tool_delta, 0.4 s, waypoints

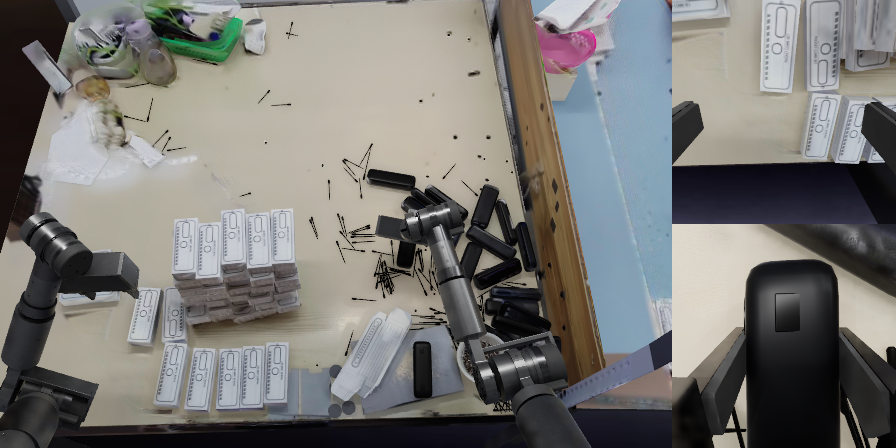R 159 1323 652, 9 92 39, 98 0 -22, 38. L -457 1123 428, 3 100 3, 100 -3 1, 80. Camera 1354, -1 89 46, 100 1 0

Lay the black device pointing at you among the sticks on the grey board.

R510498449501500500493 L499501502500500500500
